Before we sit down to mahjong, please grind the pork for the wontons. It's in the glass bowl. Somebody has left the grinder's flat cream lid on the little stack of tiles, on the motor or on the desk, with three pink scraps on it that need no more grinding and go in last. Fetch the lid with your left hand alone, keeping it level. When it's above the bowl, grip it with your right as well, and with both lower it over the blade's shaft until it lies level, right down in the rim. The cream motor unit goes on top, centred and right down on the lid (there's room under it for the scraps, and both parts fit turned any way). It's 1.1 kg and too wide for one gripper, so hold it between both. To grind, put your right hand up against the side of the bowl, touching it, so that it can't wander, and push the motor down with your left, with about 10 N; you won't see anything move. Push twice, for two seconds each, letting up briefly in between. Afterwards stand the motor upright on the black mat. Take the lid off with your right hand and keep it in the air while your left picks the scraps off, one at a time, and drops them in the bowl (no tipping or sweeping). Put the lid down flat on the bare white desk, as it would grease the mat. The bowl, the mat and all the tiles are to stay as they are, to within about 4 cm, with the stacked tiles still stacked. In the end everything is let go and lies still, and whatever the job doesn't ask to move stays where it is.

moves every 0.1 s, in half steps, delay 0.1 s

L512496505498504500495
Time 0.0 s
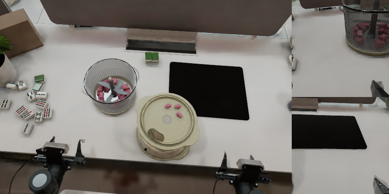C564 R588697288512528595599494489088 L433697301506528596599510491088

L525492510496508498495
L543476521494512498489
L554466529494516498491
L560462532494518498482
L562464532494518498486
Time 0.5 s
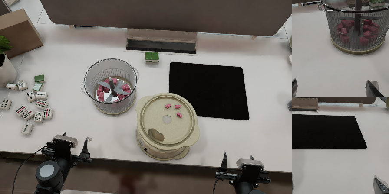C564 R588697288512528595599494489088 L444695305518538591597508478070

L558468528494516498493
L558470528494516498485
L562470530492518498486
L562468528492518498492
L564470528490520501485
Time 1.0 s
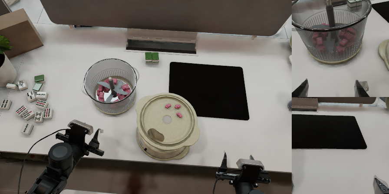C564 R588697288512528595599494489088 L459689312531545584592506463050

L568474526488522501486
L566478524488522503492
L565478522488522503487
L566476524488522505488
L565478522488522505493
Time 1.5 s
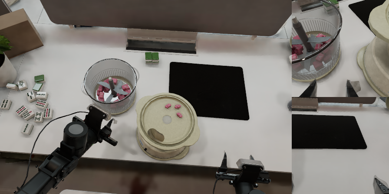C564 R588697288512528595599494489088 L474683319543554572585504447025

L565478522488522505500
L565478522488522507500
L563478520488522507500
L563480520488522507500
L563482520488522507500
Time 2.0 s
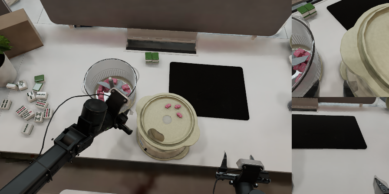C564 R588697288512528595599494489088 L490677326551562559575502434024

L559482516490522507500
L537488508492516506500
L530490504494512504500
L530490506494512504500
L530490506494512504500
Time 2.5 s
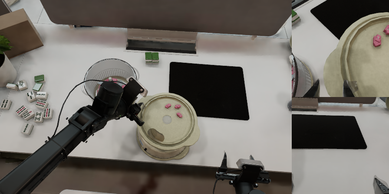C564 R588697288512528595599494489088 L500674330555568549566501425024

L524492505494510504500
L520492501496508502500
L516494501498508502500
L514494501498506502500
L514492501496506502500
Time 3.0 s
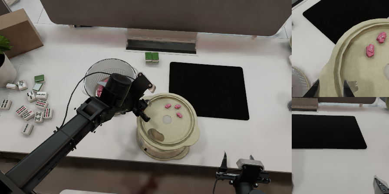C564 R588697288512528595599494489088 L505673332555570545562501422024

L516492501496506500500
L514494499498506500500
L508496498
L504496496
L502496498
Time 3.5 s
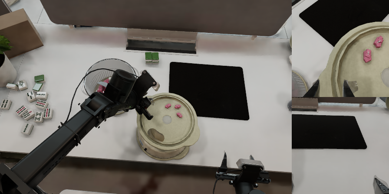C564 R588697288512528595599494489088 L507672332556571543561500420024

L502498498
L502496498
L502496498
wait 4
L508512503
L514522507
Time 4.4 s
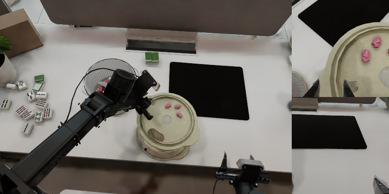C564 R588697288512528595599494489088 L507672332556571542560500420024

L519532511
L519538511
L515536511
L509530509
L504520508
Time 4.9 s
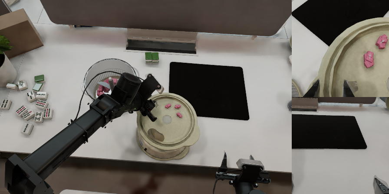C564 R588697288512528595599494489088 L511680333557572541559499419024

L502516506
L500510504502498500476
L500506502500498500476
L500502502500498500490
L498502502500498500494
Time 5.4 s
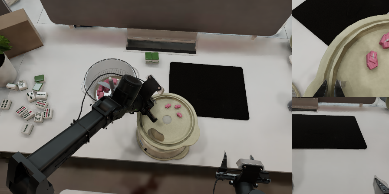C564 R588697288512528595599494489088 L511682334557571541559500419007

L498504502500498500494
L500502502500498500494
L500490502
L498478502
L500468500
L502460500
L502458500
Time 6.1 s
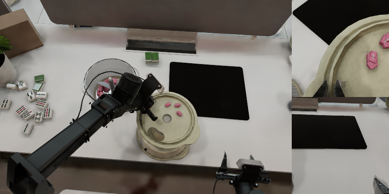C564 R588697288512528595599494489088 L511678334556572541560500420007

L502460498
L502474498
L502486498
L502492498
L502490498
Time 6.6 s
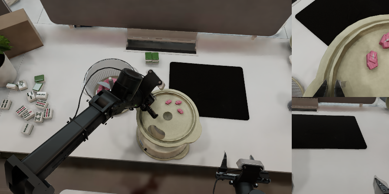C564 R588697288512528595599494489088 L511675334556572541560500420007

L502490500
L502490500
L502490500
L502492500
L502494498
L502496498
L502496498
hold
R489490509 L496492502
R475480520498496500500 L492488504
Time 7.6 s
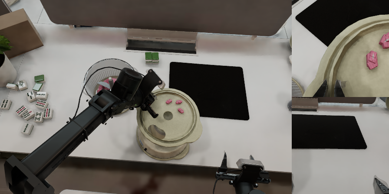C564 R587698288511530595599494490088 L511673334556572541559500420007

R466458530500498502489 L485488511
R458444539502498504489 L477490515502498502494
R472454532504500504494 L481494511
R470456532504500504489 L479496509500496502494
R460456535502498502490 L473496514500492500494
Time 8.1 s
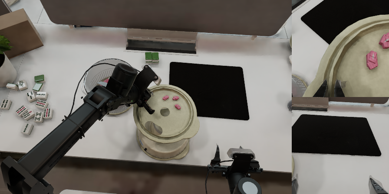C564 R578692295507533594600494495075 L508671337556571542561500420007

R452448541502496504495 L469494516500490500494
R474460528 L479498511500494500494
R472462528500500502490 L475502512500492502494
R460460533498498502490 L467500516500490502494
R452456539498496502494 L459500521500488502494
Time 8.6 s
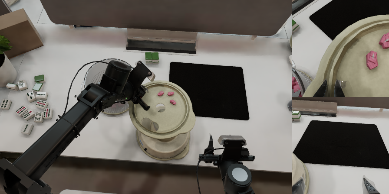C564 R567682304502536593600495500060 L502669340554571546565500424007

R470470526 L469502516500490502494
R470470526498500502490 L467506514498490502494
R462464532496498502490 L461506518498488502494
R452458537496496502495 L453504521498486502494
R467472524 L467504514500488502494
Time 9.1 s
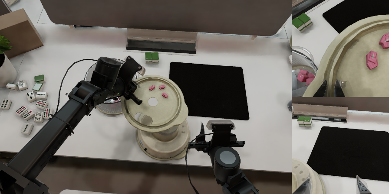C564 R558675311498538593600496503050 L495668344550571550571499429007

R469476524498498500490 L469506514500488502494
R460470533496498500490 L463508518500488502494
R450462539496496502494 L453506525500486502494
R468474526 L465504520500488502494
R466480526496498500490 L469506518502488502494
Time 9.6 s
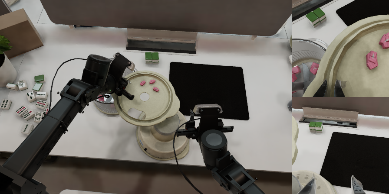C564 R548668319494541591600497508040 L486669348545571554577499436007

R454478535496496500490 L463508520502488502494
R444474542496494500494 L455510525502486502494
R464482526 L465508520502488502494
R462488526496496502494 L469510518500488502494
R450490537496496502494 L465512520500488500494
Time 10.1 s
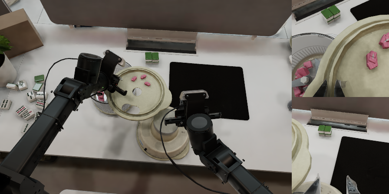C564 R537664327491544590599497511028 L479670351540571557582500443007

R439490544496494502500 L455514523502484502494
R460494527 L467514518500488502494
R462498526498496500500 L469512518502488502494
R450498537496494500500 L465514520502488500494
R438502542496492500500 L455518525500484502494
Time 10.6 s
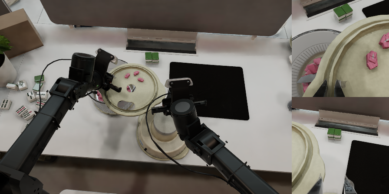C564 R524664338487547588599497516024 L471673355535571561587500450007

R460502527496496500500 L465512520500488502494
R460502527496496502500 L467514520500488502494
R450500535496496502500 L463516522500486502494
R438504542496492502500 L455520525500484502494
R457504525496494500500 L465518518500488502494
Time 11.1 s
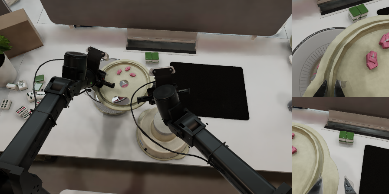C564 R512666347483550585598498521024 L463674359529571564591500459007

R460502527496496500500 L467516518500488502494
R450500535496496500500 L461514522500486502494
R444506538496494500500 L457516525500484502494
R461508524496494500500 L463514520500486502494
R467504520 L471508518502490502494
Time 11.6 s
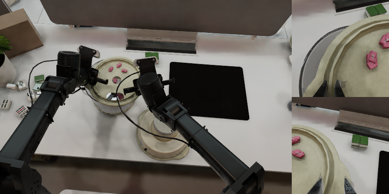C564 R501669355479553582597499525024 L455677363523571566595500468007

R467498522498496500500 L473506518502490502494
R469500518 L475506518502490502494
R477502513 L477506515500492502494
R481498509498498500500 L481504513500494502494
R484496507 L483506509500494502494
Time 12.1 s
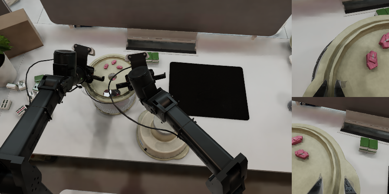C564 R495670360478554581596499527024 L451677366520571568596500472007

R486496507 L484508507500494502494
R486498507498498500500 L485508509500494502494
R486498505 L485508509500494502494
R486498505 L485508509500494502494
R490496503 L487506509
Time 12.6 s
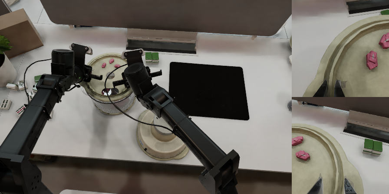C564 R492670363477555581596499528024 L449677366518571568597500474007

R496496498 L491506509
R500494498 L492504506
R500492498 L494504506
R498492498 L494504506
R498492498 L494502506
R500494498 L494502504
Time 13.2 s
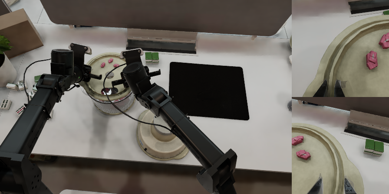C564 R491671363477555580596499528024 L448678367517571568597500475007

L496502502
hold
hold
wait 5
R499502510 L500502502
R495510520 L498502504498500500494
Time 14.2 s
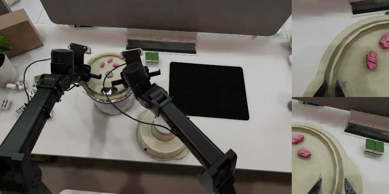C564 R491670363477555581596500528024 L448678367517571569597501476007

R494520526 L498500504
R495534524498498498500 L498500502
R497530522
R497516514
R499514510
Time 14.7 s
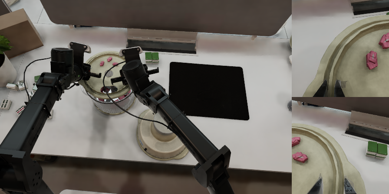C564 R490674368477554581596501528024 L447678368516571569597501476007

R497516510
R497520512
R497522510
R498518508
R498518506
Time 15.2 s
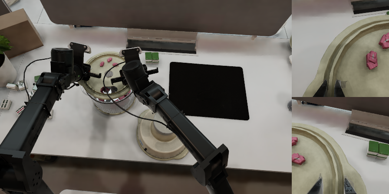C564 R489676368476554580596501528024 L447678368516571568597501476007

R498516506502500500476
R498506506502500500476
R500500504502500500490
R500498504502498500493
R498498504502498500493
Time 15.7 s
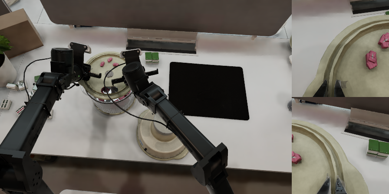C564 R490678369477554581596501527008 L448678368517571568597500476007

R498498502502498500493
hold
hold
hold
hold
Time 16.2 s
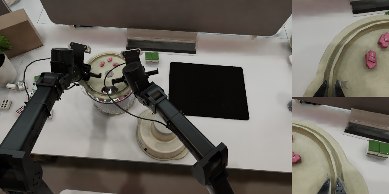C564 R490678369477554581596500527008 L448678368517571568597500476007

R498506498500500498493 L498510500500500496494
R498512498498500496493 L498520498498500494494
R496520496 L496528498
R496526498498500496493 L496532498
R496520498 L496522500
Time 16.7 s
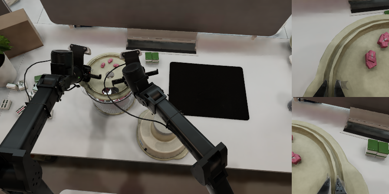C564 R490681369478555581596498528008 L448682367519571567597496476007

R496518498 L496518502
R494522498 L496522502
R496522498 L498522500
R496512498 L498512500
R496510498 L498512502
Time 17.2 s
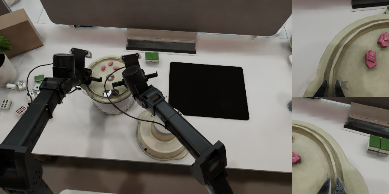C564 R490684369478555580596498528008 L448685367519571567597496476007

R498514498 L498516502
R498520498 L498520500
R496516496 L498516500
R498508496 L498508502
R498504496 L498504502
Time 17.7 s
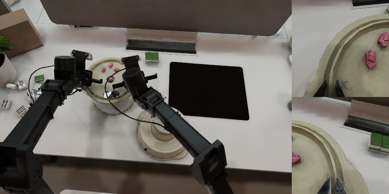C564 R490687370478555581596498528007 L448688368519571567597497476007

R498504496 L498504500
R498504496 L498504500
R498504496 L498504500
R498504496 L498504500
R498504496 L498504500
R498504496 L498504500
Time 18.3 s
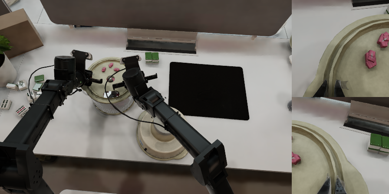C564 R490687370478555581596498527007 L448688368519571568597497476007

R498502496
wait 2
R498502498500498500517 L498502500500498500518
R498502498500498500517 L498502500500498500518
R500498500500500502512 L498500500500500500512
R510498507 L500504496
R510498507 L504504494
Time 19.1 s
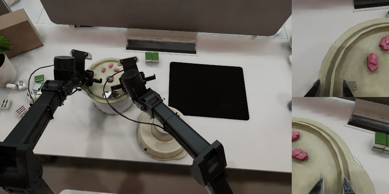C564 R488688368476555580595498530023 L447688368518570569597498477023

R508498505 L504504496
R508500505 L504504496
R506486504 L504488496
R504474502 L504472496
R509460489 L517454483500504498500
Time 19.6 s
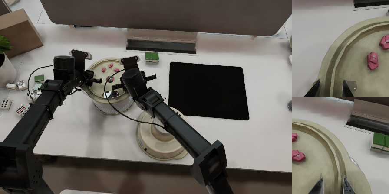C564 R489686369477555580596498529023 L447687367518572567597497477023

R515454477 L533440476506508498500
R524460460506490502507 L550446463512518495510
R531470450512482503507 L560458458518526495510
R521472457514478505500 L554472463516526495506
R521470459516476507514 L556472464518526495514
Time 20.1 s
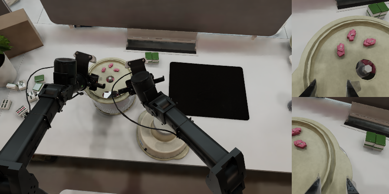C564 R497679359471553580594498535029 L456680358529569567593496464032

R523472450516474507514 L560472460520528493513
R521474453514474507507 L556472464520526493507
R521472453515474509514 L558472464519526491514
R525476446515474509513 L562472460519528491513
R523478450514476507507 L558472460517528491507
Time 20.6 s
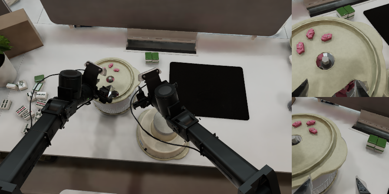C564 R506675346455545577586499551054 L469678347545560566584496446056

R523478450515474509514 L558472460517528491514
R525480446515472509514 L561472456519528489513
R523482448515474509507 L558474460517526489507
R523480448515474509514 L558472460517528489514
R527482444513472509513 L559472456517528487513
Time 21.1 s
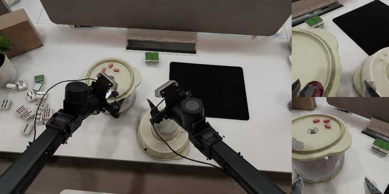C564 R514672335441536572577499564071 L480676337560552560572496431072

R525484446513472509507 L557474456515528487507
R527486446513472509508 L559478456515528487507
R531488444511472509507 L561484454515528487506
R529488446511472509500 L557486456515526487500
R531502452511472509500 L555490456515526485500
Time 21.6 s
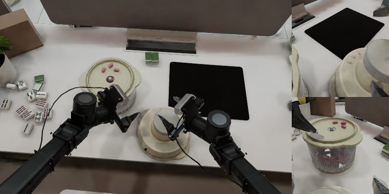C564 R524669322425525561563500578086 L494675325577542548554497416086

R533516456509472509500 L555494456515528483500
R532520462508474507500 L552496459513526485500
R514508473508480505500 L535492476509516489500
R507510480506482506500 L529494482507514490500
R507518482506484506500 L527498482507514490500
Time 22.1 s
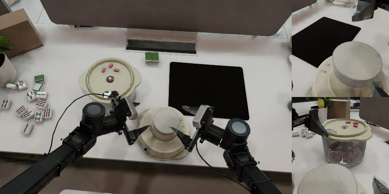C564 R531673314415517550551500586086 L503677317587533537540498408086

R509524483504486504500 L527500478507514490500
R505518486504486504500 L523496483507512492500
R503514488504488504500 L519492487505510492500
R503514488502490504500 L517494489505508492500
R503512490502490502500 L515494489506508494500
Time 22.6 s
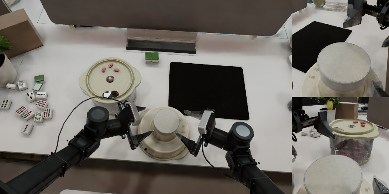C564 R534677312411513545545500589086 L507680313591529531533499406086

R501514490502490502500 L515494489506508494500
R501514490502490502500 L515494489506508494500
R502512492502492502500 L513494491504506494500
R500506494502494502500 L508490496504504494500
R496504494 L504488498504504496500
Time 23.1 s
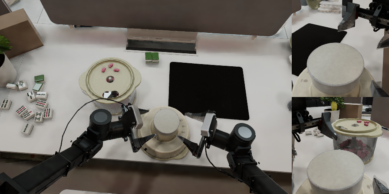C564 R536679311410512541542499591086 L510681311592527528530499404086

R496504496 L504488498
R496504496 L504490498
R496504496 L504490500
R496504496 L504490500
R498504498 L502492502
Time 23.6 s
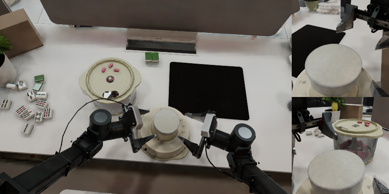C564 R535679310409511541541499591086 L510680311593526527528499404086

L500496502
L500496500
hold
hold
R496514502 L504512502
R492526506 L508526505
